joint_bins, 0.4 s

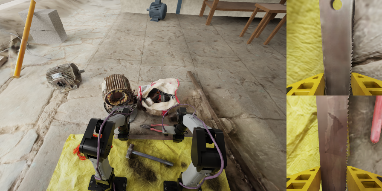R joints 0 100 59 -51 -6 -90, 279 -182 29, -4 11 -99, 100 0 -4, 30. L joints -9 102 54 -42 0 -100, 277 155 -7, -1 0 -100, 100 1 -1, 30. Camera -69 17 828, 66 3 -75, 7 -100 2

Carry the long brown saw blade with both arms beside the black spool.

133 122 125 141 120 131 54 133 113 128 128 116 132 0
